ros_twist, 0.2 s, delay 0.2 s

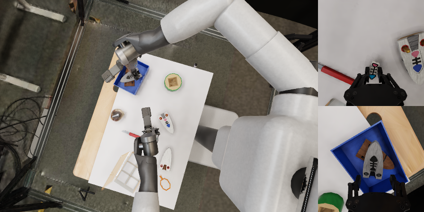R 527 -246 111, 12 3 -99, 76 -64 8, 67. L 356 27 45, 7 -12 -99, -92 -39 -2, 20. Camera 325 -62 927, 2 -6 -100, -97 -25 -1

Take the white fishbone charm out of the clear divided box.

right_twist: {linear: {x: 0.000, y: 0.000, z: 0.000}, angular: {x: 0.00, y: 0.00, z: 0.00}}
right_gripper: {position: 0.067}
left_twist: {linear: {x: 0.001, y: -0.001, z: -0.003}, angular: {x: 0.00, y: 0.00, z: 0.00}}
left_gripper: {position: 0.000}
